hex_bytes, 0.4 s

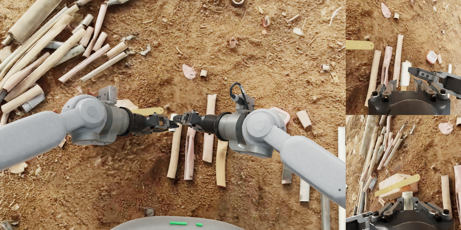R 7 1049 344, -66 68 32, 70 71 -7, 14. L -7 1042 318, 63 76 15, 77 -64 4, 37. Camera 1239, 0 95 32, 100 0 0

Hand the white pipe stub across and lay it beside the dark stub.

76AAE66A66F185B795FFF83D6215D89478DB6F394F
